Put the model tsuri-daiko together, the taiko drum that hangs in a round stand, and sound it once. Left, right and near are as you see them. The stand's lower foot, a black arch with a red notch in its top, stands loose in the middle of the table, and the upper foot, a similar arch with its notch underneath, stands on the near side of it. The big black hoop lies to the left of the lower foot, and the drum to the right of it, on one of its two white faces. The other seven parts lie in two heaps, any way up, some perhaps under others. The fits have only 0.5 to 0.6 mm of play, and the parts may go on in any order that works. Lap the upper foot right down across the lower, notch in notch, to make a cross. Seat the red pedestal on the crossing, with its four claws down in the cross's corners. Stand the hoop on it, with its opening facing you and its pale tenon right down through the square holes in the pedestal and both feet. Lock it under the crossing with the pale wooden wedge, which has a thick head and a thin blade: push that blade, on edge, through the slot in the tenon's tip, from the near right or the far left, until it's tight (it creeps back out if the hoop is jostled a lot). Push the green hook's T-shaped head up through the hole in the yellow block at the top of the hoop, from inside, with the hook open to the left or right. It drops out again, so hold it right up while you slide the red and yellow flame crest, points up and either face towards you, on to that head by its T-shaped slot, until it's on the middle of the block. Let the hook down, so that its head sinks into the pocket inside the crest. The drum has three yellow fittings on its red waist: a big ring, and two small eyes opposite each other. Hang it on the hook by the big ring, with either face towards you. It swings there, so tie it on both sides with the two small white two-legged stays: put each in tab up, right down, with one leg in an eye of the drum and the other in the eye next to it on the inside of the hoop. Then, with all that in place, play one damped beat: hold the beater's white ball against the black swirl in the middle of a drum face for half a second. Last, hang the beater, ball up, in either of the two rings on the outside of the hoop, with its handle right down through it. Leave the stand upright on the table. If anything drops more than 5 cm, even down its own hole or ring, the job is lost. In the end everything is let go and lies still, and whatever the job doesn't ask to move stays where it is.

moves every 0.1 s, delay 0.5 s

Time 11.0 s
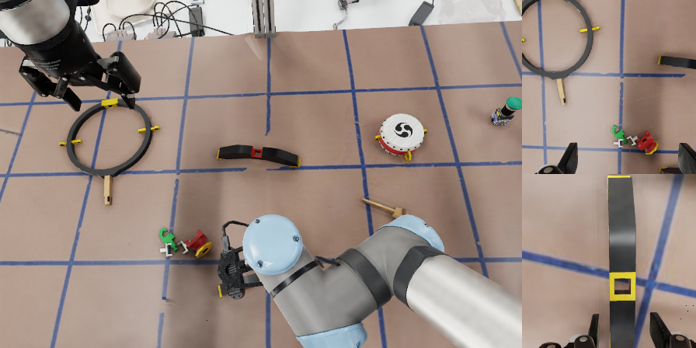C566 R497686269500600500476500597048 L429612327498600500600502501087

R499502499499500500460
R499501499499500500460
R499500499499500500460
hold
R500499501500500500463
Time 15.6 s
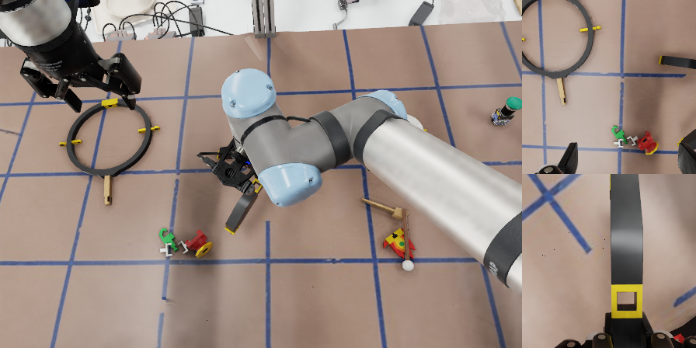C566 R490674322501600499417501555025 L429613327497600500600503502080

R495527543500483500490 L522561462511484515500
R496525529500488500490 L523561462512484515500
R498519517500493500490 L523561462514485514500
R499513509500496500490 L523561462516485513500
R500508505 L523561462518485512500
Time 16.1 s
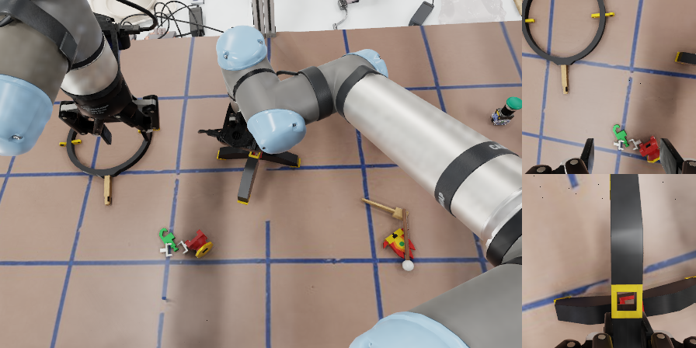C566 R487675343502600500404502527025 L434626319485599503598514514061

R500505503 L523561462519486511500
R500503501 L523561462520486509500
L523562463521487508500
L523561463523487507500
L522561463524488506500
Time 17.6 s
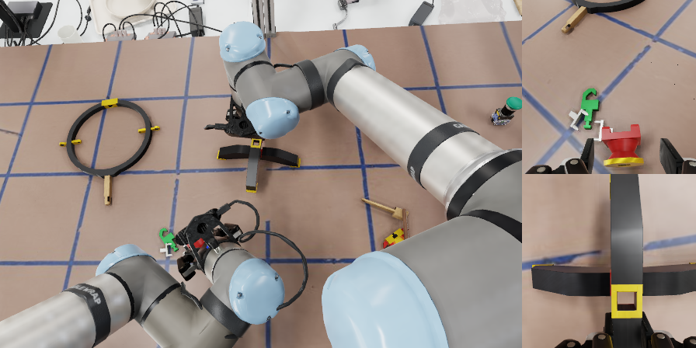C566 R486683352502600500401502514025 L454682286452577542576511564061

L501502498
hold
hold
hold
hold
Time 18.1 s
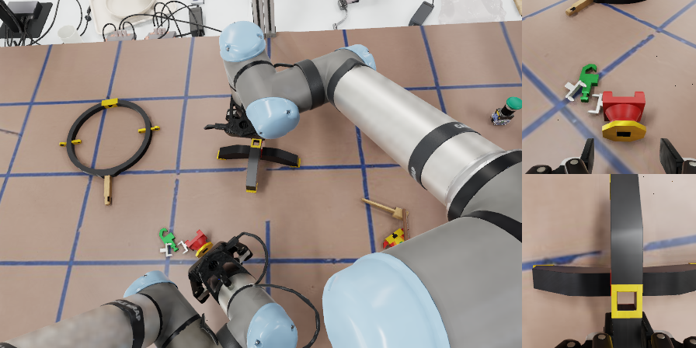C566 R486682352502600500401502514025 L457690280452571551573501568061

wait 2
R500502500
R500505500
R499508499
R499512498
R499512498
R499512498
R500513498499501500490
R500513499
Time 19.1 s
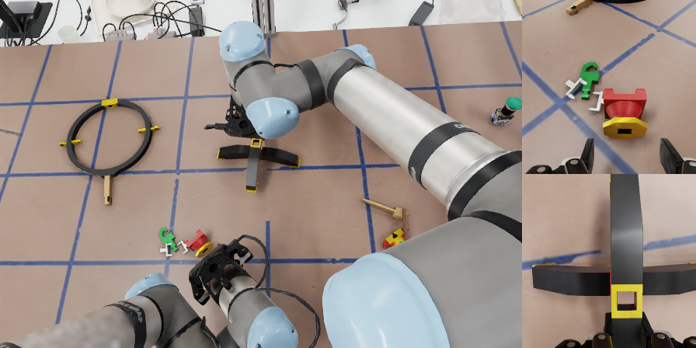C566 R486682352502600500401502514025 L457691280452571551573500568061

R500513499
R500513499
R501513500
R501513500
R501513500
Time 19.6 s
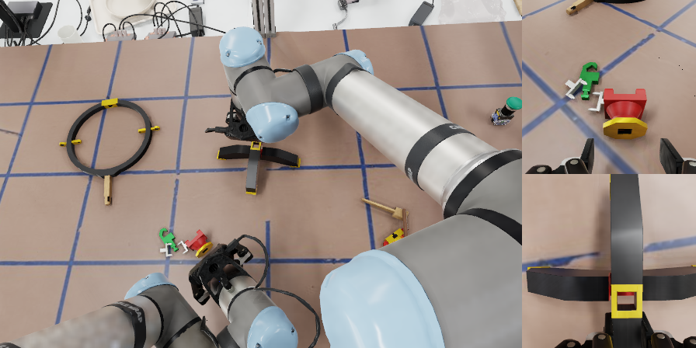C566 R485685352502600500401502514025 L457690280452571551573500568061

R501511500
R501510499
R501508499
R501506499
R501504500
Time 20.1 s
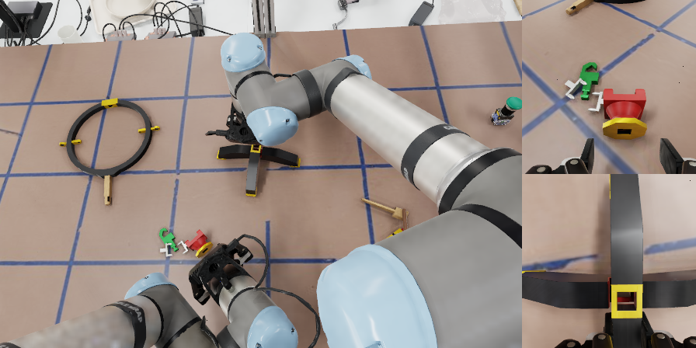C566 R485689352502600499401502515025 L457690280452571551573500568061

R501503500
R501502500
hold
hold
hold
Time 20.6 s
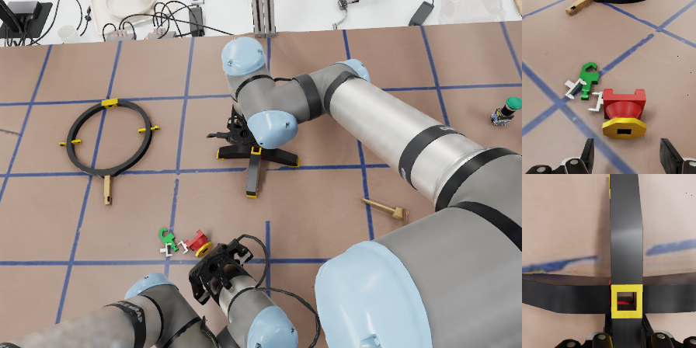C566 R485691352502600499401502515025 L458690280452571551573500568061

hold
R500500500500500500523 L497502503
R500500500500500500523 L494504506
R500500500500500500523 L487509513
R500500500500500500523 L480514518
R500499500500500500520 L478517520
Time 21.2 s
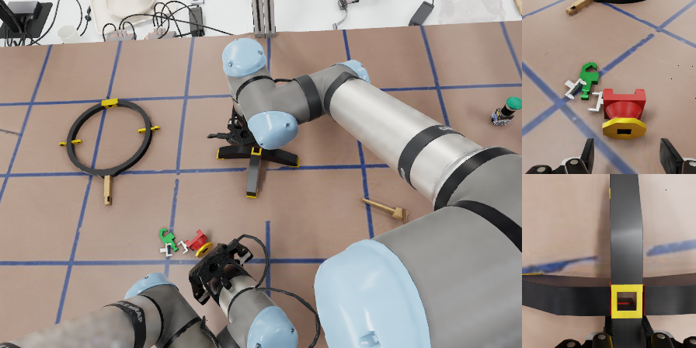C566 R485691352502600499401502515025 L458690280452571551573500568061

R500498500500500500505 L478519520
R500492500 L481518517
R499485500 L485517514
R501477499 L489513509
R503469498 L493509506
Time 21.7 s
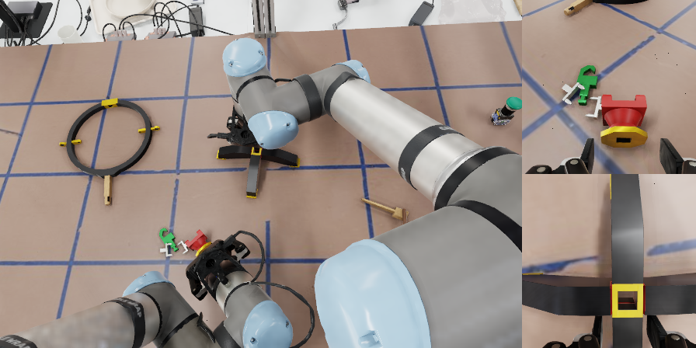C566 R486691352502600499401502515045 L455692283452571552573500568061

R515469488499499500490 L495506503
R526471479498499499490 L497504501
R541477467497498499490 L498502500
R552482458496498499490
R560487452496498499500 L499501500500500501460
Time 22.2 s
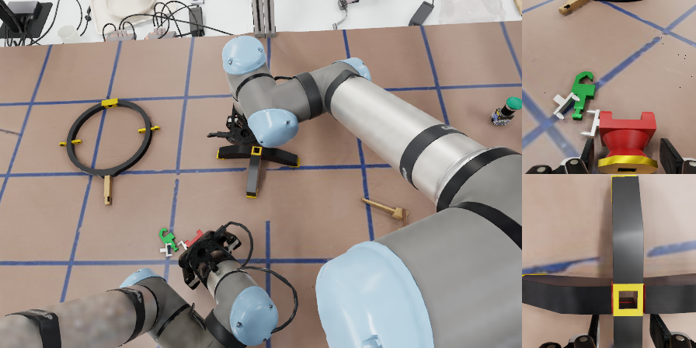C566 R486689351502600498401502515048 L450697288452571552573500568061

R565491448495498499500 L500501500500500501460
R567494446495498499500 L500501500500500501460
R568497445495498499500
R568499444495498500500 L501498500500500500460
R569501444495498500500 L501497500500500500460
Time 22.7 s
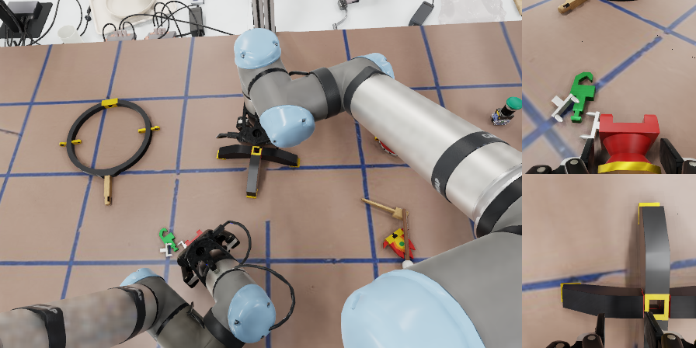C566 R495682344503600496401503514038 L449698289452571552573500568061

R569502443495498501500 L501491500500500500460
R569504443494498501500 L501485500
R570505443494498501500 L501482500
R570506442494498501500 L501481500
R570506442494498502500 L500486501
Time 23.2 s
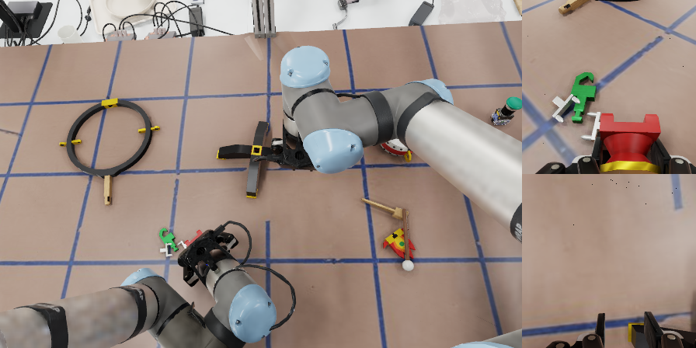C566 R515681327504599490401505512038 L449698288451570552573500568046

R570506442494498502500 L500490501
R570506443495498503500 L500494501
R569506443495498503500 L500496501
R567506444495498503500 L500497501
R566505445495499504500 L500498501
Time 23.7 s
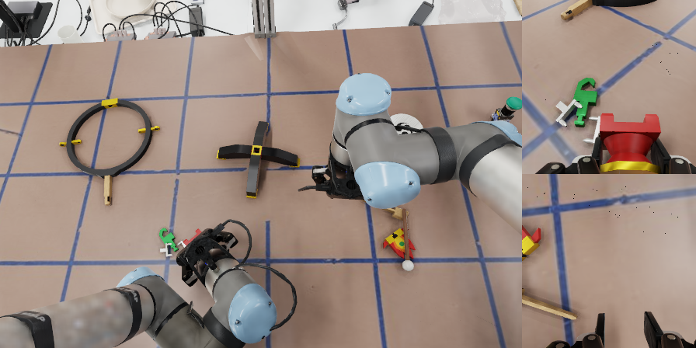C566 R536682310504599484401505509038 L449695288451571551573501568046

R556504453496499503500 L500498501
R546503461496499503500
R531502474498499502500
R518501484
R510500492
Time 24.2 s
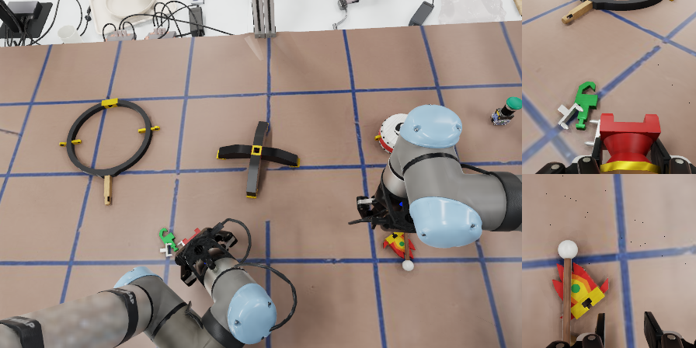C566 R557684292501598478400503507038 L449693288451570551573501568046

R504499496
R502499499
hold
hold
hold
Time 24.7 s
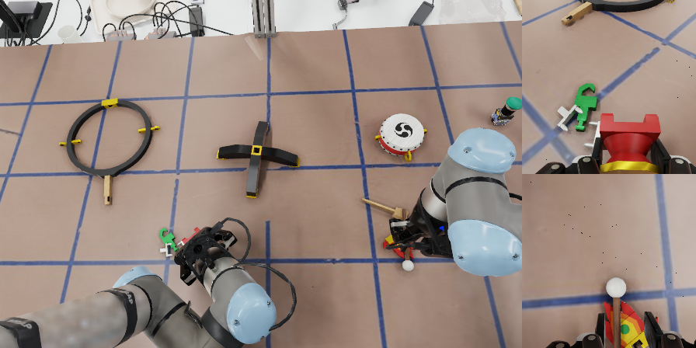C566 R569685281499597475400500506038 L449692289451570552573500568046

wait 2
R500504497 L501499501499500499490
R500507495 L503498503498500498490
R499516488 L508493512493497492490
R500523483 L514487521489495487490
R499528482 L521481532483492481490
R499531483 L526477540479489476490
R499528487 L529474546477487471490
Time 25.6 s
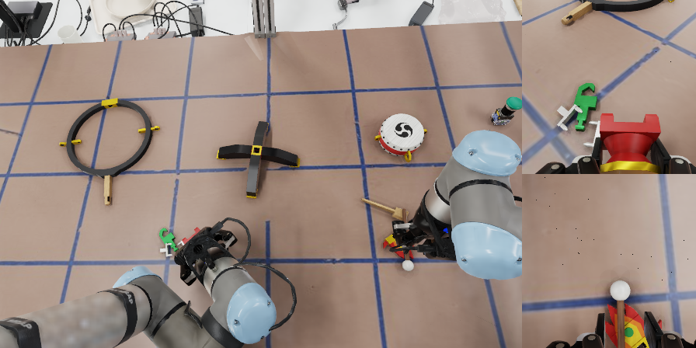C566 R570685281499597475400500506038 L449693289451571551573500568046

R500524490 L531473549476486469490
R500518493 L533473551476485466490
R500512495 L534474552477484465490
R500508497 L535476554478483463490
R500504498 L535478555478482462490
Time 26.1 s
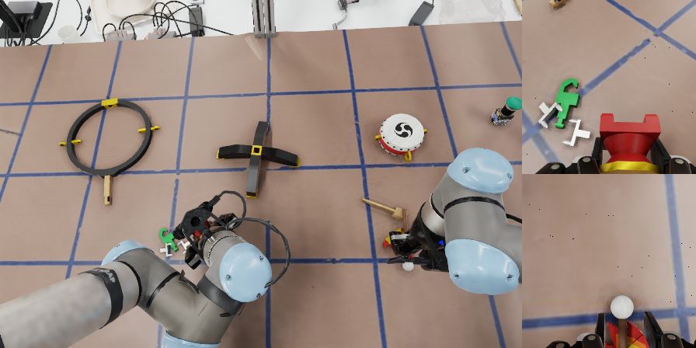C566 R570692276499597475400500506038 L454689295460583538569500573046

R500503499 L535482555479482462490
L535484556480481461490
R500501500500501500462 L535487556482481460490
R500501500500501500462 L535489556483480460490
R500500500500501500462 L535491557485480459490
